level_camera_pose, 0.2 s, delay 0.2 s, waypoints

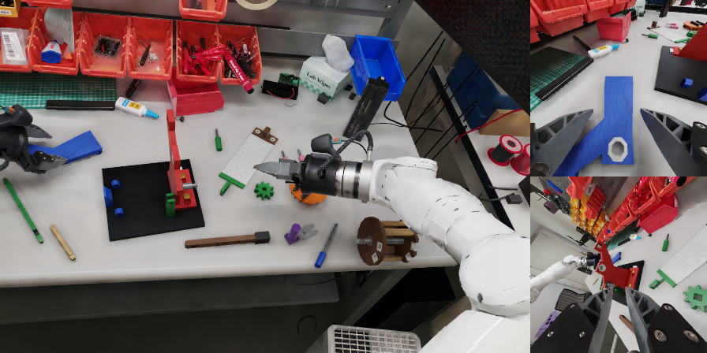R 125 708 544, -90 34 28, 44 78 45, 18. L -313 824 629, 58 67 46, 62 0 -79, 68. Camera 858, 15 79 60, 98 -18 0
R531677386410534528544578545018 L422706407558567546562500421068

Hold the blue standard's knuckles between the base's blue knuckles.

R531677386410534528544578544019 L424707408558568545561501421069
